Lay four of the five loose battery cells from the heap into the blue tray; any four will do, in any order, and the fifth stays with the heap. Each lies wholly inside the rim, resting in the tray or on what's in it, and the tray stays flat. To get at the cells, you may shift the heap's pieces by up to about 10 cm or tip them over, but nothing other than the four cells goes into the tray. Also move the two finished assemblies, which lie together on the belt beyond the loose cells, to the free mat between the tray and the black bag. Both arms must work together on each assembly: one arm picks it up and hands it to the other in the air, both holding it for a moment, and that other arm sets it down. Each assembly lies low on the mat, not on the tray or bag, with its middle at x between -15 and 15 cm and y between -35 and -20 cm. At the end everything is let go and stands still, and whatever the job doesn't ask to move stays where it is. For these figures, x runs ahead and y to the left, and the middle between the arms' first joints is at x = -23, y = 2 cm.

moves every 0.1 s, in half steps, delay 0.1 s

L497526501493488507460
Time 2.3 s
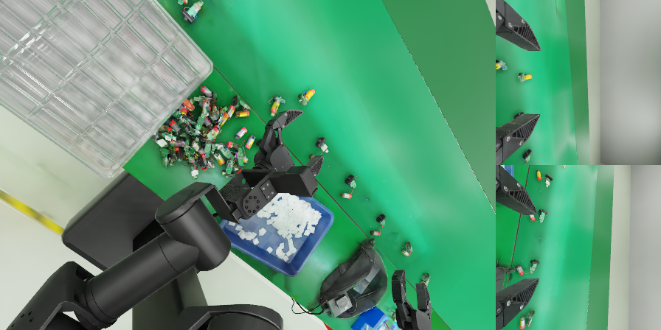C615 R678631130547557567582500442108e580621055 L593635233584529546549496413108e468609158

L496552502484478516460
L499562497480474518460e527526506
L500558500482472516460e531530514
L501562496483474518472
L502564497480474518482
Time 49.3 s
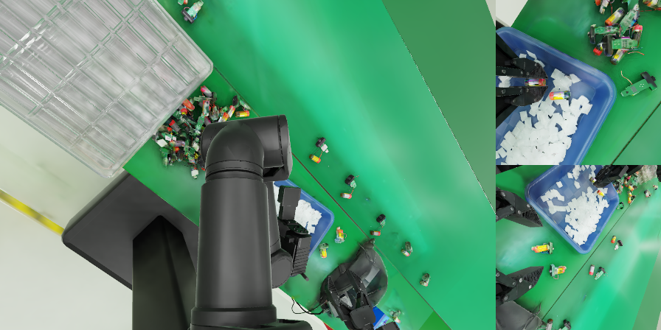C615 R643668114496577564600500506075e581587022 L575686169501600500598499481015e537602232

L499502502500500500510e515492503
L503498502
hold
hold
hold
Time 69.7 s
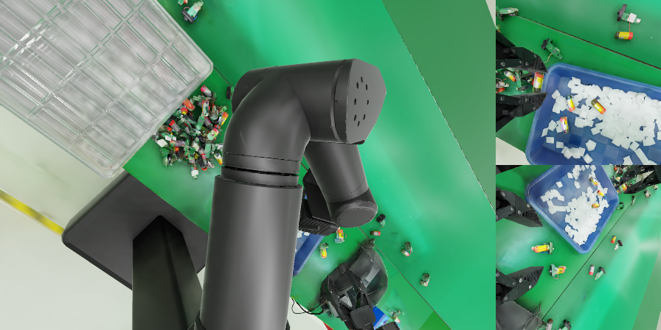C615 R643668114496577564600500506075e581587022 L578673190500600500461501408039e541570246

L519504433
L519504433e546534471
L519502433e544534467
L521502430
L523512434
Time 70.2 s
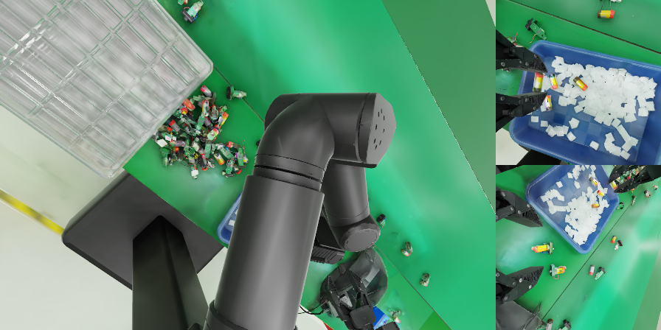C615 R643668114496577564600500506075e581587022 L583673173500600500461500408039e553577240

L521522441
L510518463
L502526482
L500534493
L498536492
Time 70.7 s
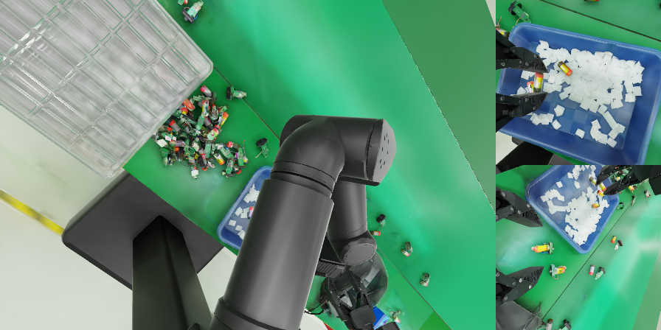C615 R643668114496577564600500506075e581587022 L586680165500600500460500408039e559582233

L500530493e493530488
L499518494e491526492
L499514494
L501514498
L500516500
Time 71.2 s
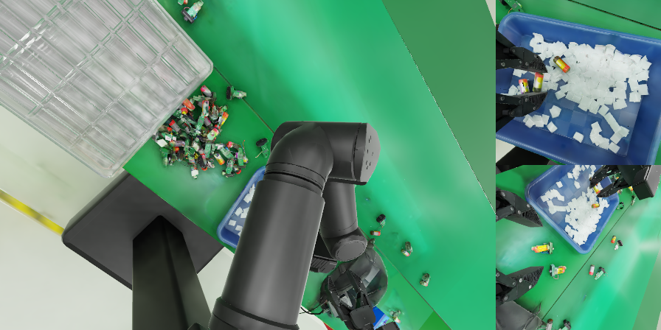C615 R643668114496577564600500506075e581587022 L586684164500600500461500408039e559587231

L498516499
L498518499
L497514498
L496508499500502500514
L498504499500502500512e491514499
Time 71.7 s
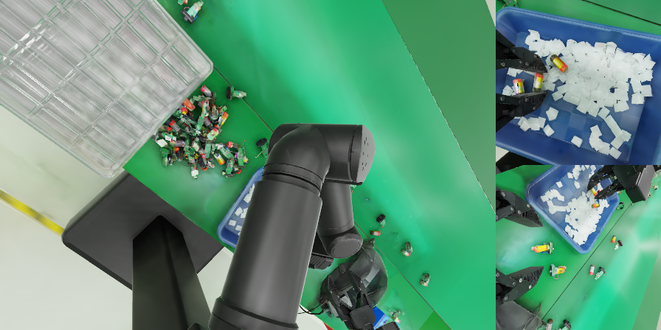C615 R643668114496577564600500506075e581587022 L586687164501600500460500408039e558588231

L498502499500500500511e491512499
hold
hold
hold
hold
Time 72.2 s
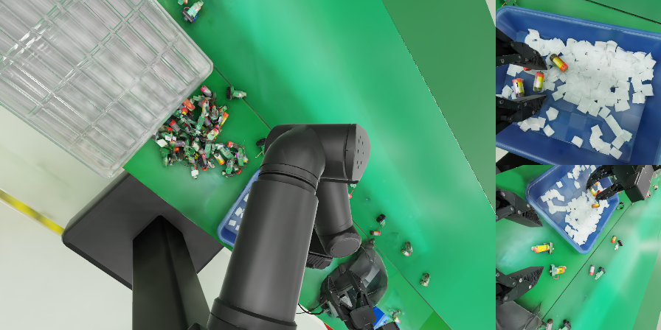C615 R643668114496577564600500506075e581587022 L586687164501600500460500408050e558588231

hold
L500466500
L500430500
L507400500498500499530
L506390502499500497530
L511398502501500496523
L507410500501500498508
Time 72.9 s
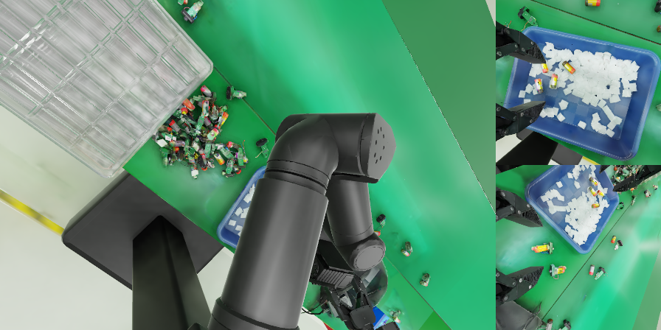C615 R643668114496577564600500506075e581587022 L585665164500600500461500408078e558580235

L508448503e514452507
L508482503e509470504
hold
hold
hold
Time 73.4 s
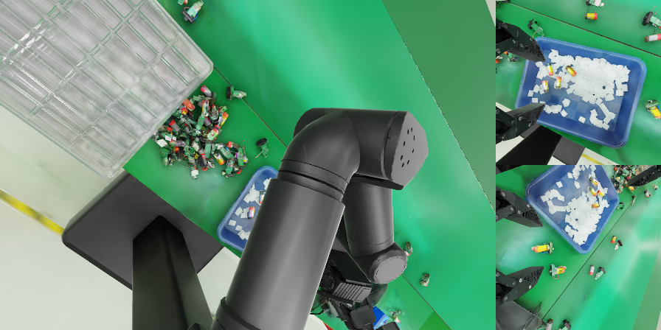C615 R643668114496577564600500506075e581587022 L586658164500600500461500408079e560573236

hold
hold
hold
hold
hold
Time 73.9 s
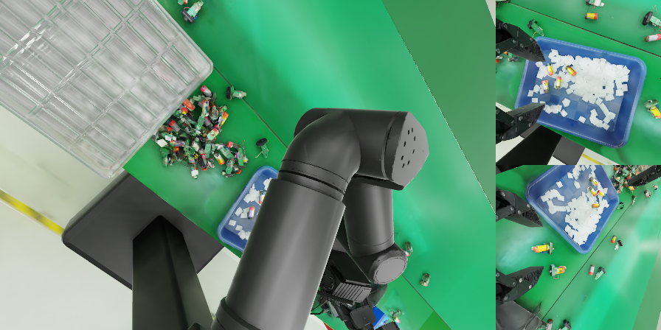C615 R643668114496577564600500506075e581587022 L586658164500600500461500408079e560573236

hold
hold
hold
hold
hold
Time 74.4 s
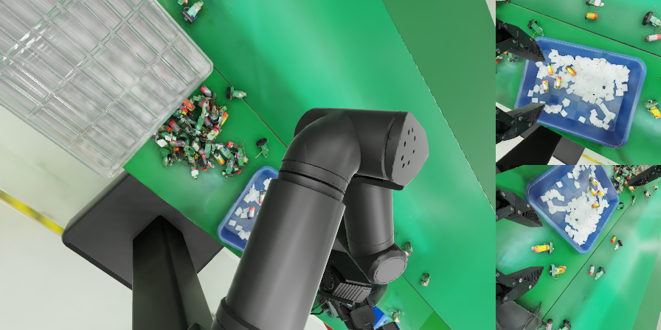C615 R643668114496577564600500506075e581587022 L586658164500600500461500408079e560573236

done
